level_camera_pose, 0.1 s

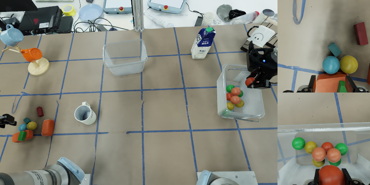R 451 601 310, 0 100 0, 20 0 98, 39. L -662 687 158, 0 100 0, 98 0 20, 52. Camera 795, -5 91 41, 100 5 0
R613650328500600500520500598039 L335672289500600500598500520052

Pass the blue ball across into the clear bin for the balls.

R613651328501600500519500598000 L335674289500600500598500520052
